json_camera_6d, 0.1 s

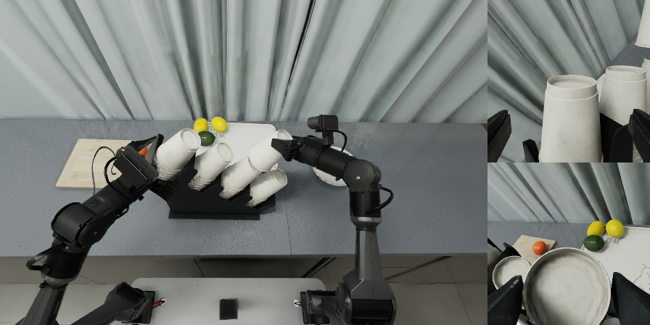R 106 -54 663, -65 -36 67, 75 -13 65, 62. L -179 -13 587, 45 -56 69, 67 73 16, 88. Camera 883, 3 -56 -83
{"right": {"position": [0.106, -0.054, 0.663], "rotation": [0.144, -0.923, -0.356, 0.746, -0.135, 0.652], "gripper": 0.062}, "left": {"position": [-0.179, -0.013, 0.587], "rotation": [0.594, -0.392, -0.702, 0.667, 0.728, 0.157], "gripper": 0.088}}

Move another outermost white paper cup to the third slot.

{"right": {"position": [0.100, -0.051, 0.665], "rotation": [0.135, -0.932, -0.337, 0.728, -0.138, 0.672], "gripper": 0.052}, "left": {"position": [-0.177, -0.014, 0.598], "rotation": [0.608, -0.410, -0.680, 0.663, 0.734, 0.150], "gripper": 0.089}}
